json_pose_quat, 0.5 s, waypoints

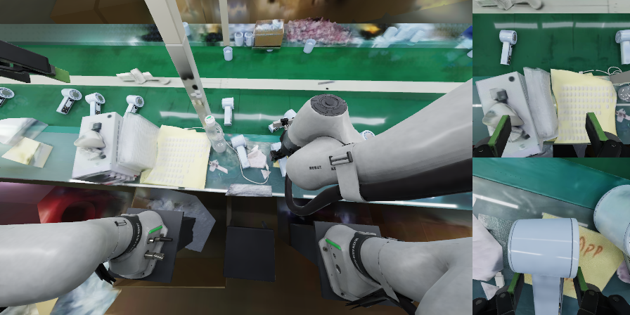R 328 -164 24, 1 0 -100, 29 -96 0, 66. L 352 451 389, 48 1 -88, 3 -100 0, 91. Camera 108 7 597, 35 5 -94, 7 -100 -3
{"right": {"position": [0.328, -0.164, 0.024], "rotation": [0.001, -0.989, -0.145, -0.005], "gripper": 0.066}, "left": {"position": [0.352, 0.451, 0.389], "rotation": [0.002, -0.969, -0.013, -0.247], "gripper": 0.091}}

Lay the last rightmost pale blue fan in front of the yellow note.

{"right": {"position": [0.332, -0.165, 0.078], "rotation": [-0.003, -0.991, -0.133, -0.006], "gripper": 0.065}}
